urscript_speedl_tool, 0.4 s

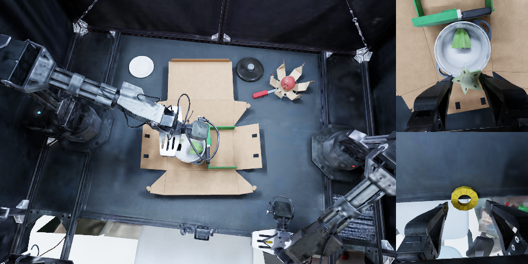R 237 867 -97, 2 100 3, 99 -2 -12, 61. L -59 786 208, 18 98 -3, -11 -1 -99, 44. Camera 897, 1 96 29, 100 -1 0

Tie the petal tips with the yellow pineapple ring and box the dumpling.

speedl(in_tool([-0.007, -0.005, 0.025, 0.00, 0.00, 0.01]), a=5) # right
rq_move(9) # right
speedl(in_tool([-0.001, 0.000, 0.000, 0.00, 0.00, 0.00]), a=5) # left
rq_move(253) # left
